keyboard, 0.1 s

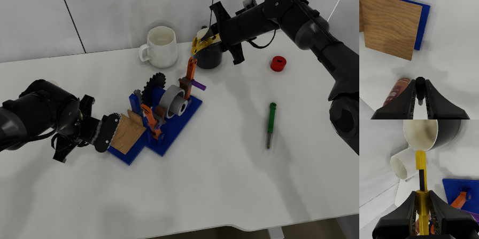R 70 519 527, -59 73 36, 44 65 -62, 16. L -220 581 296, -11 96 24, -34 19 -92, 12. Camera 687, 0 86 50, 100 0 0

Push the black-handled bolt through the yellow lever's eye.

R> x16 L> d5 r7 w3 i1 x12
